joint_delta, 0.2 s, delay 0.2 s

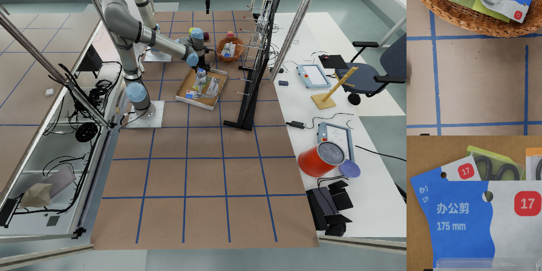R joints 113 -81 118 -132 -91 -46, 416 -62 113, 8 1 -100, 93 -36 7, 82. L joints -74 -84 -94 -92 90 16, 469 371 354, 0 0 -100, 0 -100 0, 87. Camera 433 -1113 997, -1 48 -87, 100 -1 -1

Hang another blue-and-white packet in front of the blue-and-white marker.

R500498496504499500460
